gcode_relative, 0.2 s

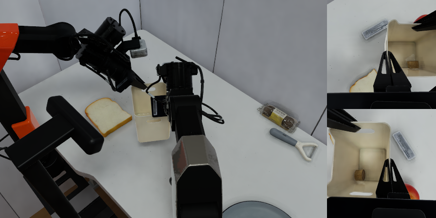R 320 85 168, 40 61 -69, 83 -56 -2, 2. L 305 171 181, 56 -41 -72, -57 -82 3, 2. Camera -99 -341 813, 46 49 -75, 73 -68 0

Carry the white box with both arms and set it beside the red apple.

T1 G91 G1 X-13.3 Y-13.8 Z0.1 A0.0 B0.0 C0.0 S0.0
T2 G91 G1 X-13.6 Y-13.3 Z0.8 A0.0 B0.0 C0.0 S0.0
